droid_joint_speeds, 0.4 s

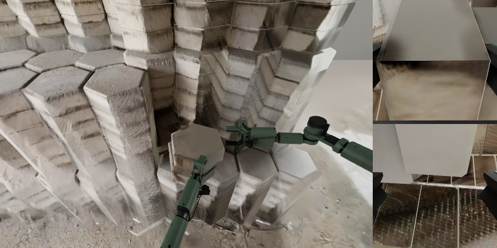R joints 133 -46 -133 -70 -27 -50 -4, 638 -202 701, 21 97 -12, 2 12 99, 75. L joints 70 106 -14 -77 74 68 -3, 497 -85 701, 91 -41 -3, -3 1 -100, 73. Torso joints 363. Base. Head -4 42. Camera 103 -7 1254, 75 -4 -66, -5 -100 0

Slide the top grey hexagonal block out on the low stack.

[0.00, 0.00, 0.00, 0.00, 0.00, 0.00, 0.00, 0.00, -0.07, 0.14, 0.10, 0.19, -0.05, 0.21, -0.07, 0.20, 0.000, 0.000, 0.000, 0.009, 0.00, 0.00]
